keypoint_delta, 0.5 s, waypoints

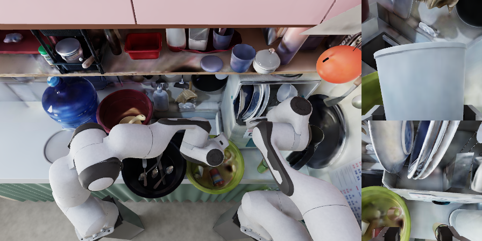R 380 829 462, -2 96 27, 100 0 9, 36. L 139 1004 447, 2 83 56, 82 -34 47, 64. Camera 1233, 0 86 51, 100 0 0

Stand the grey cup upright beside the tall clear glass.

R487502500494499500503499501 L486513482524458521509444583
